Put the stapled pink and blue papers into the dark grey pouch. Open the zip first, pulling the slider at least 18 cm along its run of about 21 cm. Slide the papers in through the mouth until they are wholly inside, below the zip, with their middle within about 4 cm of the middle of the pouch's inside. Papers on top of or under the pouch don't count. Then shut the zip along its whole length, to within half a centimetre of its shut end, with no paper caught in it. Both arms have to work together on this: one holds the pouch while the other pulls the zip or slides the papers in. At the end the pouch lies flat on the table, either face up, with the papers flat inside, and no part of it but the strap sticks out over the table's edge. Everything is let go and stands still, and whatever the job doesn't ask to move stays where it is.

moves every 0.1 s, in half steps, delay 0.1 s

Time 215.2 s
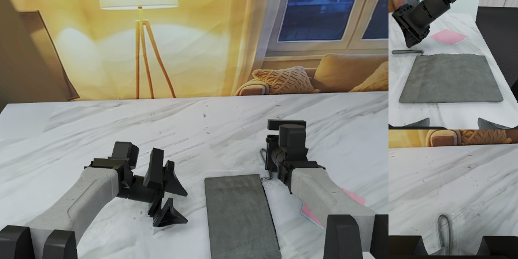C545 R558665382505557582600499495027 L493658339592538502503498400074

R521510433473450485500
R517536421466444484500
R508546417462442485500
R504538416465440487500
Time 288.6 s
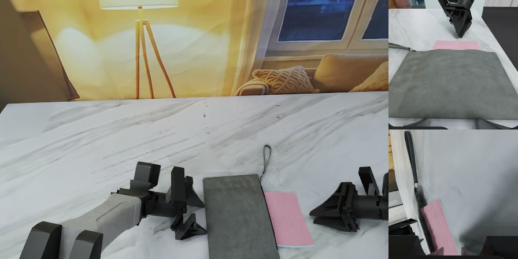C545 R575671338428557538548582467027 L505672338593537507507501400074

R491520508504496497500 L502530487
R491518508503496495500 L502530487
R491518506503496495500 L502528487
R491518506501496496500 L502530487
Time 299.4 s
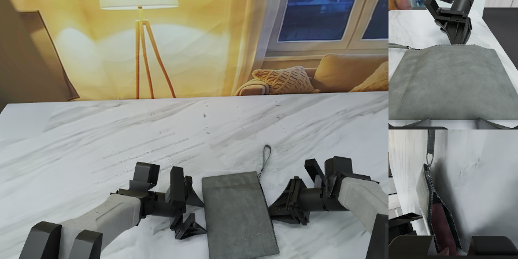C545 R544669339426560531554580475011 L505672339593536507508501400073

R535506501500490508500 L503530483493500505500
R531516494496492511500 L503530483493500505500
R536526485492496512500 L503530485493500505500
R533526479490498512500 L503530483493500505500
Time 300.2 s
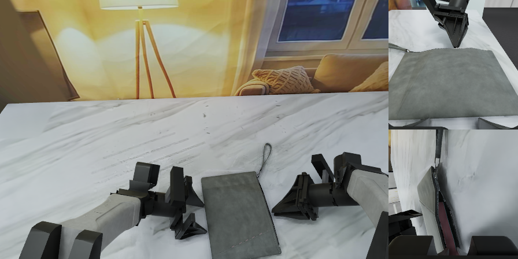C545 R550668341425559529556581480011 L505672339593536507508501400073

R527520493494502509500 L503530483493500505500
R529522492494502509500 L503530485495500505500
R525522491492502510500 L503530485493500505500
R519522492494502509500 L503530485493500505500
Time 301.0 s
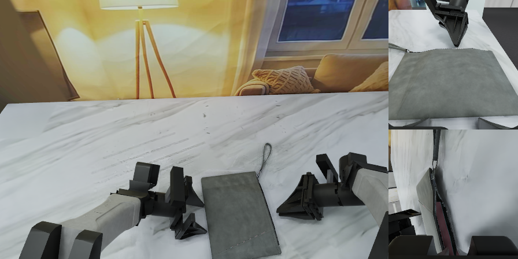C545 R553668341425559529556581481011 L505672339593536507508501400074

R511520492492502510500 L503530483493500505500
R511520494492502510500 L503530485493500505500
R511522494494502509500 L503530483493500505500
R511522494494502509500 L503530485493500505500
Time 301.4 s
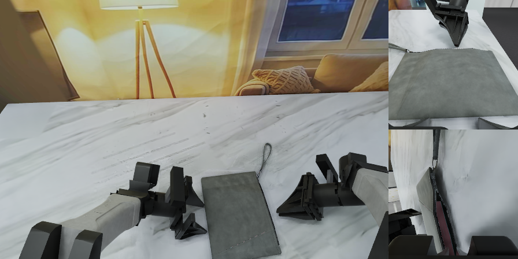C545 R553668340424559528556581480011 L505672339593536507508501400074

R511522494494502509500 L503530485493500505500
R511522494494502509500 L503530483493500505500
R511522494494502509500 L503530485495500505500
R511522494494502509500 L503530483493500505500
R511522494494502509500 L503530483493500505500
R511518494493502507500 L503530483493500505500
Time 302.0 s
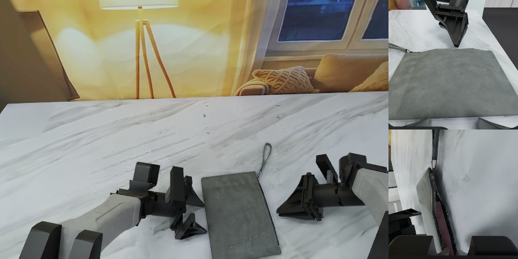C545 R553670340423558527554581479011 L505672339593536507508501400074

R507510495497502505500 L503530485493500505500
L503530485493500505500
R498492502 L503530485493500505500
R498492502 L503530485495500505500
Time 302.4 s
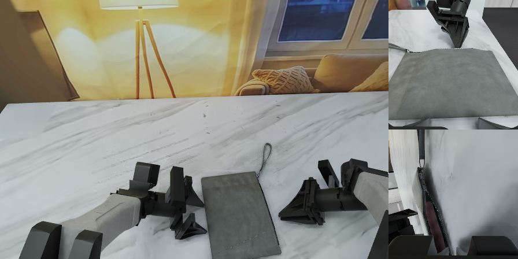C545 R555672339423557527553582477011 L505672339593536507508501400074

R498494502 L503530483493500505500
R498494502 L503530483493500505500
R498494502 L503530483493500505500
R498494502 L503530483493500505500
R498494502 L503530485493500505500
R498494502 L503530483493500505500
R498494502 L503530483493500505500
R498496502 L503530483493500505500
R498496502 L503530485493500505500
R498496502 L503530485493500505500
R500496502 L503530483493500505500
R500496502 L503530483493500505500
R498496502 L503530485495500505500
R500496502 L503530485495500505500
L503530483493500505500
R500496502 L503530483493500505500
R498496502502500500489 L503530485493500505500
R500496502502500500489 L503530485495500505500
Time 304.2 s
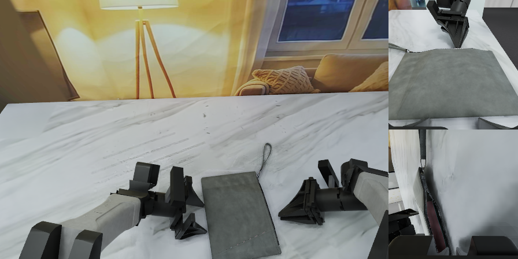C545 R554671339422557527552582477000 L505672339593536507508501400074

L503530483493500505500
L503530483493500505500
L503530485495500505500
L503530485493500505500
L503530483493500505500
R488496500502496500500 L503530485493500505500
R476498501502494500500 L503530483493500505500
R465498501502492500500 L503530485495500505500
R457498498502490500500 L503530483493500505500
R451498498502488500500 L503530485493500505500
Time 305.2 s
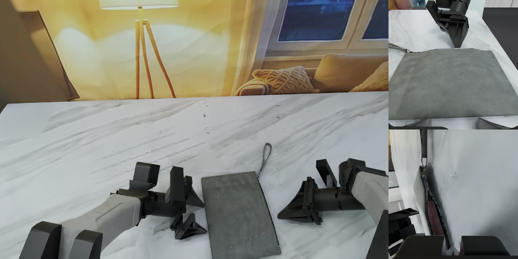C545 R552671339422557526552582478000 L505672339593536507508501400074

R453496497502488500500 L503530483493500505500
R458498496500490500500 L503530485495500505500
R467498496500492500500 L503530485493500505500
R473498497500494500500 L503530483493500505500
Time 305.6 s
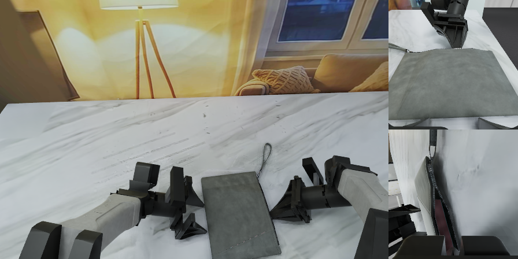C545 R545671339420557521554582482000 L505672339593536507508501400074

R481498498 L503530485493500505500
R481498498500496500500 L503530485495500505500
R477498496500494500500 L503530483493500505500
R473498495500492500500 L503530483493500505500
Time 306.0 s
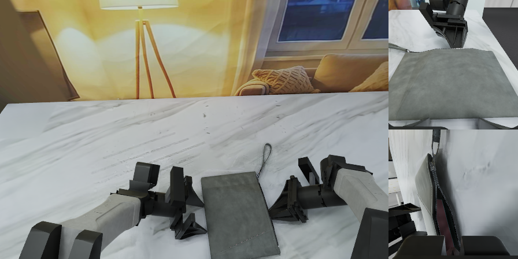C545 R544671339420557520554582482000 L505672339593536507508501400074

R469496496500492500500 L503530483493500505500
R469496496500492500500 L503530483495500505500
R471496496500492500500 L503530485495500505500
R471496496500494500500 L503530485495500505500
R471496496500494500500 L503530483493500505500
R471496496500494500500 L503530483495500505500
R471498496500494500500 L503530483495500505500
R471498496500494500500 L503530485495500505500
R471496496500494500500 L503530483493500505500
R471496496500494500500 L503530483495500505500
R471496496500494500500 L503530483495500505500
R471498496500494500500 L503530485495500505500
R471496496500494500500 L503530483495500505500
R471498496500494500500 L505530483495502505500
R471496496500494500500 L505530483495502505500
R473496495500494500500 L503530483495502505500
R471496496500494500500 L503530483495502505500
R471496496500494500500 L503530483495502505500
R471496496500494500500 L503530483495502505500
R471496496500494500500 L503530483495502505500
R471496496500494500500 L505530483495502505500
R473496495500494500500 L503530483495502505500
R494500499500500500500 L503530483495502505500
R515504501500504500500 L503530483495502505500
R535502503500510500500 L503530483495502505500
R556502505500514500500 L505530483495502505500
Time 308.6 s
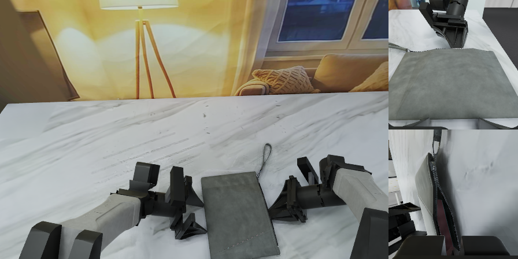C545 R544671339420557520554582483000 L505672339593536508508501400074

R572500504500518500500 L505530483495502505500
R586498503500522500500 L503530483495502505500
R570484502504522489524 L503530483495502505500
R547470503508520480524 L505528483495502505500
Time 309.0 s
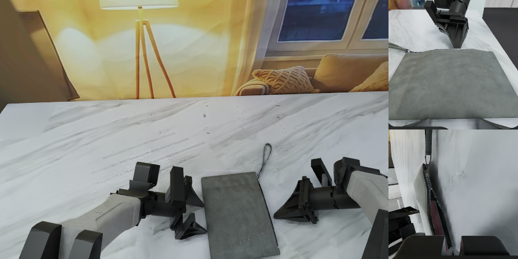C545 R552672340422557526553582479002 L505672339593536508508501400074

R530458508510518469519 L505530483495502505500
R530452518514518458500 L503530483495502505500
R528464539517522452500 L501506484495502505500
R525480552516524448500 L497482484495502505500
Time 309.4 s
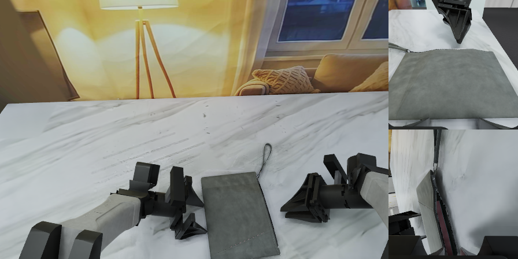C545 R556665340430562535559578480024 L505672339593536508508501400074

R523496565514528446500 L499462486495502505500
R525504575515530444500 L500444488495500505500
R528504578515532444500 L515440501493490507500
R532498579517534444500 L527436515496480509500
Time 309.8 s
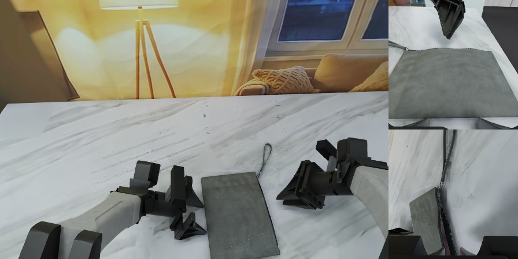C545 R555664348448573544574564482024 L505671338592538506508498400074

R535490583519536443500 L543436530498472511500
R540480588523536442500 L556436544502466510500
R541470594527536442500 L562438555504464509500
R544466597529536443500 L562440563506460509500
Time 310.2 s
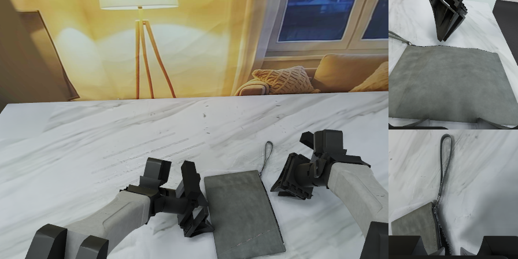C545 R554667357471580552586545478024 L510671340588546513519493402073

R543472595528536444500 L558440568506458509500
R543484591524538444500 L553450571506458509500
R544500589522538445500 L546464568502456510500
R543520583516538446500 L543482563498456511500
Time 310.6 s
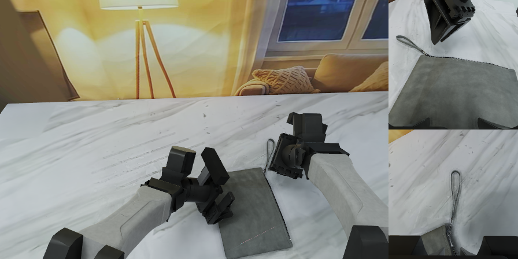C545 R554659371497575566593526475024 L520664348581551528534498406073

R542534567512538449500 L539494553494458509500
R539532553511534453500 L535498544492462510500
R539526541510530459500 L525498532489466508500
R533522530508524470500 L514500522487472509500
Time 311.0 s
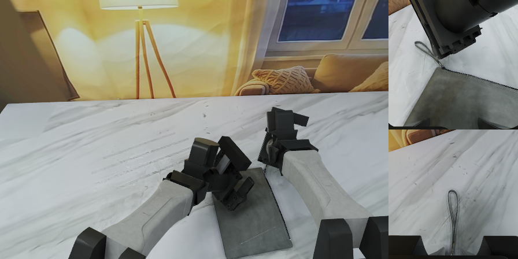C545 R553662380519568570594508466024 L529662357573554543550502413073

R529520523506518478500 L507502513487476507500
R524524516503514485500 L504506507487480507500
R519528513502512487500 L504508501489484506500
R513532512502510489500 L508506498489486506500
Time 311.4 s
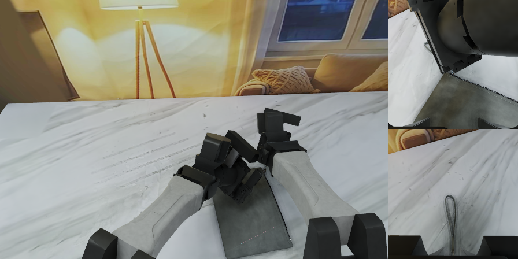C545 R554663383528564571592502462024 L531662361566557549558502419073

R510534510500508492500 L510504498489488504500
R508534509501508494500 L512500500491488504500
R512534508499508494500 L507500496490490502500
R517534505499510494500 L501502494492492502500
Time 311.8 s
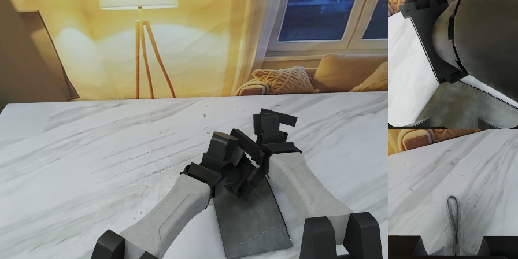C545 R552664384529563572592502462024 L533662362563558551562502422073

R519534504496510493500 L498504490492496502500
R519532504496510493500 L498504490492496502500
R519530504497508495500 L498504490492498502500
R519528502497508495500 L498502490492498502500
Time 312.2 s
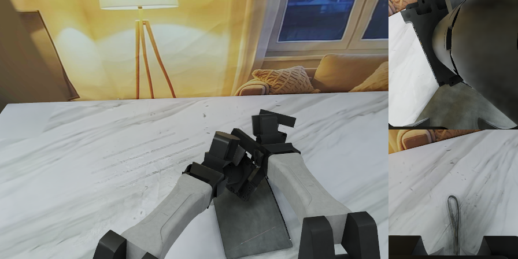C545 R552665384529563572592501461024 L533662362562559552563502423073

R519524502499508494500 L500502492494498499500
R519524502499508494500 L500500492494498499500
R519524502499508494500 L501498494494498499500
R519524502497508495500 L501500494494498499500
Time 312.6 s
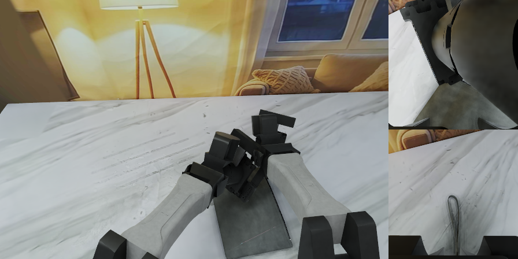C545 R552665384529563572592501461024 L533663362561560552563502423073

R518526500497508495500 L501498494
R516524501497508495500 L500498492
R515520501497506496500 L500498492
R515518501499506496500 L500498492
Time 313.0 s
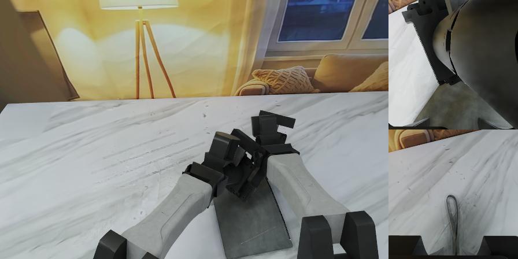C545 R553666384531563572592500461024 L533663362561560552564502423073

R515518501499506496500 L501498494
R513518502499506496500 L501498494
R515520501497506496500 L500498492
R514520499497506496500 L500498492
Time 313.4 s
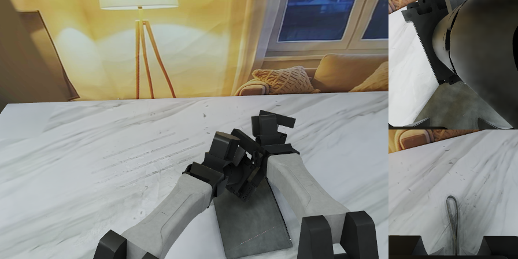C545 R553665384531562572592500460024 L533663362561560552564502423073

R512520500497506496500 L500498492
R514520499497506496500 L500498492
R514520499497506496500 L500498492
R512520500497506496500 L500498492
R512520500497506496500 L500498492
R512520500497506496500 L501498494
R512520500497506496500 L501496496
R512520500497506496500 L502494498
R512518500 L502496500
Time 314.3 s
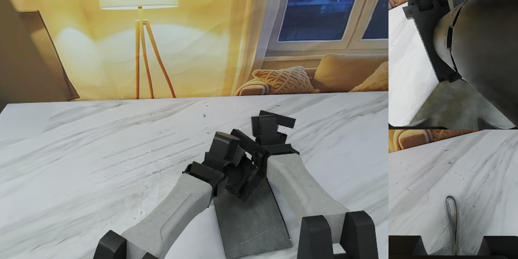C545 R553666384532563571591499459024 L533663361561561551564500423073

R508512500 L504496499
R507500503 L502496500
R505494503 L504496499
R503494504
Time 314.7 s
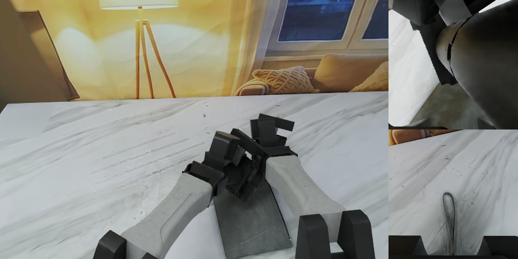C545 R554669384533563570591498459024 L533663361561561551564500423073

R503494504
R506496509500488502500
R509496515500476502500
R508500519500464502500 L513502504502498498500
R511502522500458502500 L522506506503496495500
R512506520498454502500 L529512511505494495500
R510510518496452503500 L535512513509492492500
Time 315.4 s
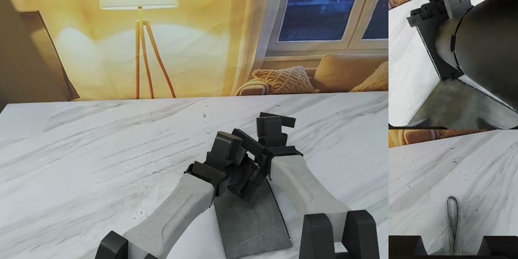C545 R555668386525563574595498470024 L534663361561561551565499424073

R500512512496462503500 L537506523513492491500
R494508509498472502500 L538496529516490489500
R489500506501480504500 L528496529514492489500
R489492506503486504500 L517498525513494491500
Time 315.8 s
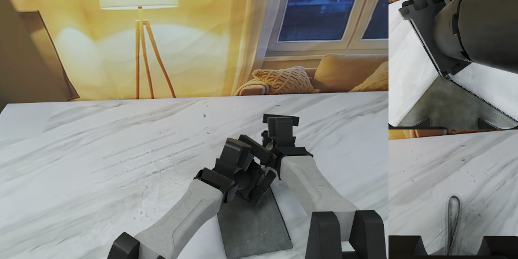C545 R557670387515565575598498483024 L539667361560560553567499426073

R493492507503488504500 L511500522511496492500
R495492505503490504500 L506502521511498494500
R497492505503492504500 L505508517509498494500
R497492505503492504500 L503516516509498496500
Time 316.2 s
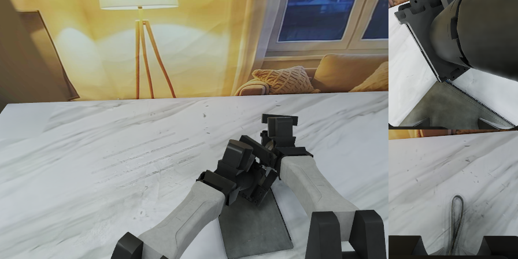C545 R556670387513565575599498485024 L540667362560558555568499427073

R499494504500492502500 L502522512507498496500
R499494504500492502500 L500530508
R499494504500494502500 L496538503
R498496502501494504500 L492544500
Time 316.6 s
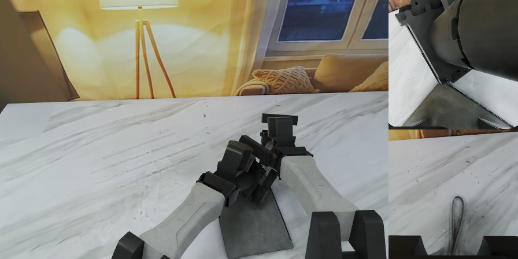C545 R556670388512564575599498485024 L541668363561556556569499427073

R498498502500494502500 L489546496
R498498500500494502500 L484552489
R498498500500494502500 L478560484
R498498500500494502500 L476564482493500505500
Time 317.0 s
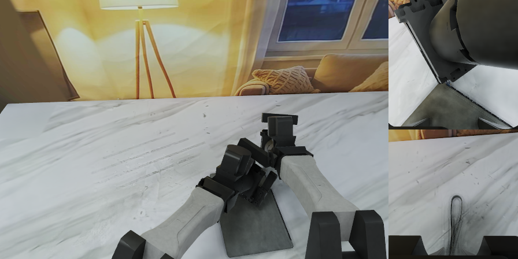C545 R556670388512564576599498485024 L541669364562551559569501427073

R498500500500494502500 L475568478491500506500
R498500500500494502500 L473574477489500508500
R498498500500494502500 L471580475487500509500
R498498500500494502500 L468584472486500511500
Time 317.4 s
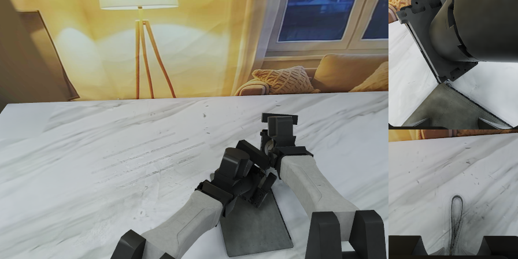C545 R556669388512564576599498486024 L541669364563548561569502427073

R498500500500494502500 L468586472484500511500
R500500500500494502500 L467586470482500512500
L467586470482500512500
L469586469480500514500
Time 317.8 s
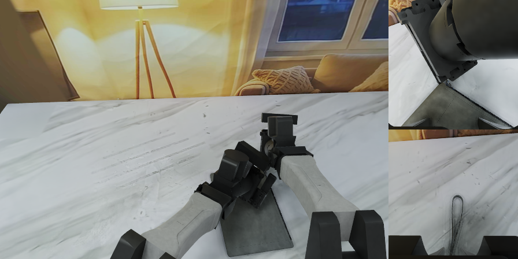C545 R556669388512564576599498486024 L541669364564546562569502427073

L469586469480500514500
L469586469480500514500
L469586469480500514500
L469586469480500514500
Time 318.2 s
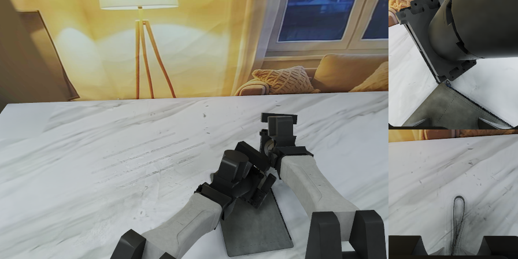C545 R555669388510564576599499488024 L541669364564546562569502427073

R504500497 L469586469480500514500
L467586470480500514500
L467586470480500514500
L467586470480500514500
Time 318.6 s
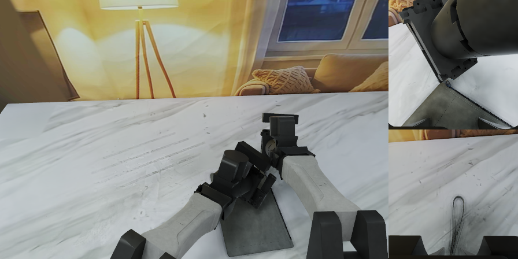C545 R556670388509564576599499489024 L541669364564546562569502427073

L469586469480500514500
R503504504502502500500 L469586469480500514500
R504508509504502501500 L467586470480500514500
R507512513508500500500 L467586470480500514500
R507516517510500500500 L467586470480500514500
R509522513506500499500 L469586469480500514500
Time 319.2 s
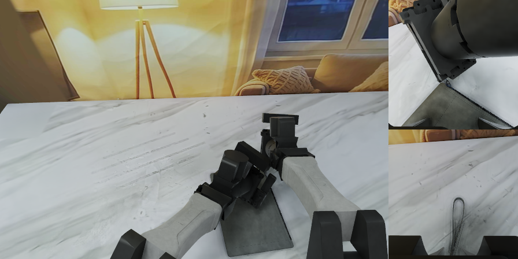C545 R556670389509562578599500489024 L541669364564546562569502427073

R504518511 L469586469480500514500
R502520508 L467586470480500514500
R501526504 L467586470480500514500
R500532502 L467586470480500514500
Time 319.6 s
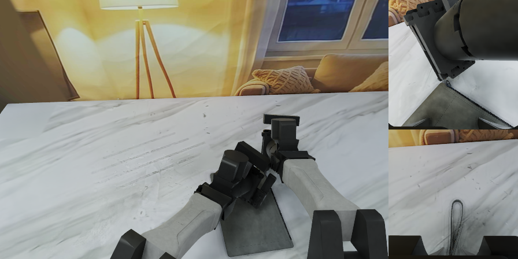C545 R557671391509560580599500489024 L541669364564546562569502427073

R500536500 L469586469480500514500
R500536500 L469586469480500514500
R500536498 L467586470480500514500
R500530500 L467586470480500514500
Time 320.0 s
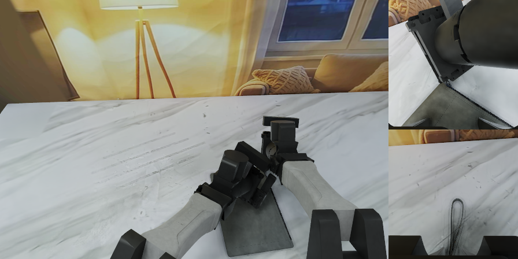C545 R557672391509560580599500489024 L541669364564546562569502427073

R500526500 L467586470480500514500
R500522500 L469586469480500514500
R500522500 L469586469480500514500
R500522500 L469586469480500514500
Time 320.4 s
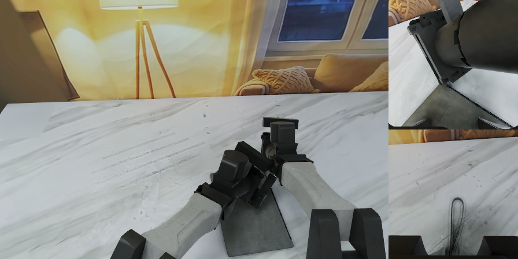C545 R557673391509559580599500489024 L541669364564546562569502427073

R500522498 L467584470480500514500
R500522498 L467586470480500514500
R500522498 L467586470480500514500
R500522498 L469586469480500514500
R500522498 L469586469480500514500
R500522498 L467586470480500514500
R500520498498502500476 L467586470480500514500
R499520496496502501476 L467586470480500514500
R501520494496502499489 L469586469480500514500
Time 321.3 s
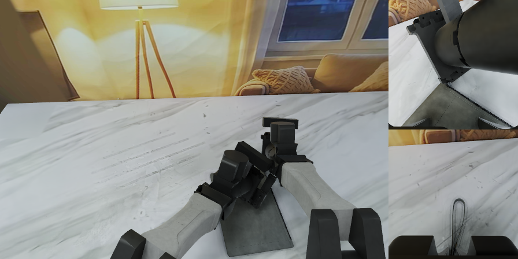C545 R557673391509559580599500489008 L541669364564546562569502427073

R503520493496502499495 L469584469480500514500
R503522493496502499495 L469586469480500514500
R503520493496502499495 L467586470480500514500
R503522493 L467586470480500514500
R503520493 L467586470480500514500
R503508495 L469586469480500514500
R505498495 L467586470480500514500
R505486495 L467586470480500514500
R507474495 L467586470480500514500
R515474483 L469586469480500514500
R521472471 L469586469480500514500
R524474458 L469586469480500514500
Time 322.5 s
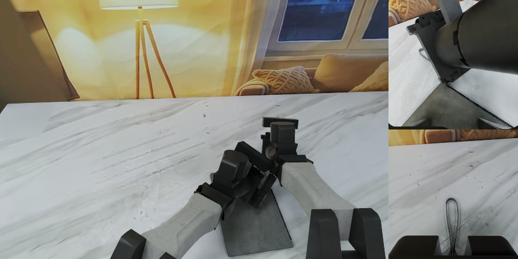C545 R557673391508559581599500489005 L541669364564546562569503427073

R528474447494502499495 L467586470480500514500
R523476442492502500495 L467586470478500514500
R511474441494502499495 L467586470480500514500
R502474430490500500495 L469586469478500514500
